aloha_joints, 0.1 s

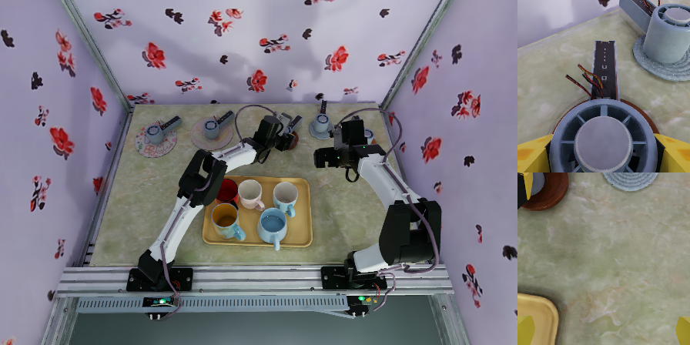R joints 6 84 61 -34 -1 0, 369 -263 147, 54 7 -84, 11 -99 -2, 93. L joints -37 147 112 5 -1 -1, 546 -110 61, 70 -52 -50, -59 -81 1, 59. Camera -168 2 960, 51 -1 -86, -1 -100 1
[-0.648, 2.562, 1.959, 0.087, -0.012, -0.013, 0.63, 0.101, 1.467, 1.063, -0.592, -0.018, -0.002, 0.99]

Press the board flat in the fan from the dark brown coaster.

[-0.653, 2.557, 1.984, 0.162, -0.009, -0.007, 0.20, 0.103, 1.461, 1.062, -0.581, -0.007, -0.002, 1.00]
